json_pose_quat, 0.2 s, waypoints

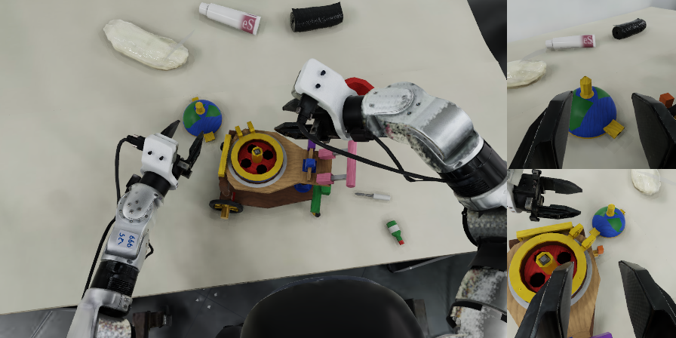R 362 -34 200, 39 71 -59, 88 -48 0, 33. L 417 126 98, 86 -50 -10, -50 -86 -10, 44. Camera 94 49 686, 37 -5 -93, -13 -99 0
{"right": {"position": [0.362, -0.034, 0.200], "rotation": [0.230, -0.767, -0.456, -0.389], "gripper": 0.033}, "left": {"position": [0.417, 0.126, 0.098], "rotation": [0.141, 0.706, -0.226, 0.656], "gripper": 0.044}}

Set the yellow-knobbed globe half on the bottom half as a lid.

{"right": {"position": [0.372, -0.070, 0.202], "rotation": [0.230, -0.764, -0.453, -0.398]}, "left": {"position": [0.436, 0.122, 0.078], "rotation": [0.130, 0.750, -0.194, 0.619], "gripper": 0.042}}
